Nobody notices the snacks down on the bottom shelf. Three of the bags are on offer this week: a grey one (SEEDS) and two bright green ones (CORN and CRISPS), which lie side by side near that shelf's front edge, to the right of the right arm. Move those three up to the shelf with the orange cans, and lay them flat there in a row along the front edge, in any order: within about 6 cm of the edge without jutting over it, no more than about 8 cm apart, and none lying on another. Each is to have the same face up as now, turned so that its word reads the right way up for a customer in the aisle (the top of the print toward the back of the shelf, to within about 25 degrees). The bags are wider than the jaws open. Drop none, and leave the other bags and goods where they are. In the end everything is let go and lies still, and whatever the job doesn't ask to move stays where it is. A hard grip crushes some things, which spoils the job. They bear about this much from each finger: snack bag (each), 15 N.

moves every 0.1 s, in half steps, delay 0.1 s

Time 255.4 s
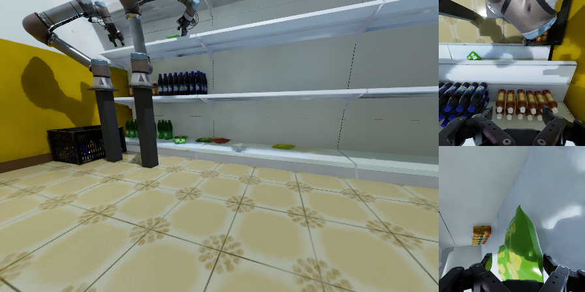C513 R408335666442546567530589465087 L267359671515588544406499535087

R518460480497512497500
R516456481497512497500
R515456484497514497500
R515454484496514495500
R513454484494514496500
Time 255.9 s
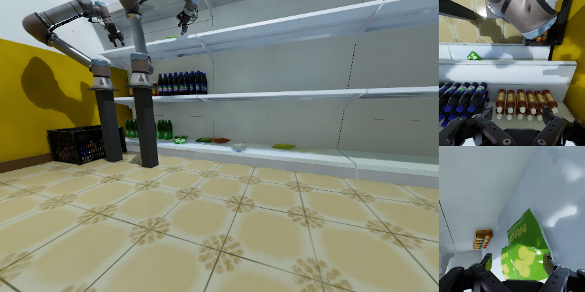C513 R411329663447548570529588462087 L267359671515588544406499535087

R510462488497512497500
R507474491497508499500
R504484494
R501492497
R502494499
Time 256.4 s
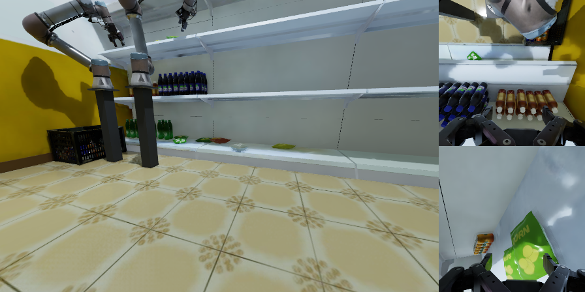C513 R413324662451550572528587459087 L267359671515588544406499535087

R500496500
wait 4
R504502488496506501500
R509506478495514504500
R513508467491520505500
R516512462490524508500
R513510467492520507500
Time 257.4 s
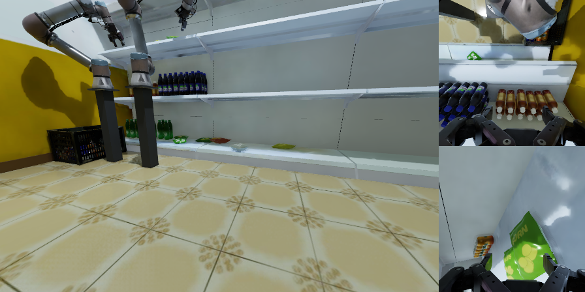C513 R413324659454550573524586456087 L267359671515588544406499535087

R515510465492520507500
R515512465490522508500
R517512460490524508500
R518512457488526509500
R515510465492520507500
